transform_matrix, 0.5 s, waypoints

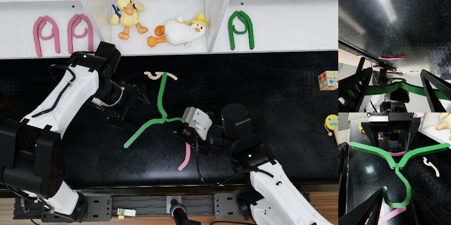R 218 -58 115, 34 77 -54, 90 -43 -4, 46. L 259 61 99, -29 -56 -78, 91 -41 -5, 85. Camera 67 -9 891, 24 -2 -97, -2 -100 1
right matrix: 0.265 0.900 0.345 0.218 0.473 -0.433 0.767 -0.058 0.840 -0.041 -0.540 0.115; gripper: 0.046
left matrix: 0.292 0.912 -0.289 0.259 0.723 -0.408 -0.558 0.061 -0.626 -0.046 -0.778 0.099; gripper: 0.085

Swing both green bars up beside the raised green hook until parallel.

right matrix: 0.294 0.903 0.313 0.209 0.484 -0.423 0.766 -0.060 0.824 -0.074 -0.562 0.099; gripper: 0.001
left matrix: 0.303 0.906 -0.295 0.233 0.729 -0.419 -0.541 0.006 -0.614 -0.051 -0.787 0.086; gripper: 0.086
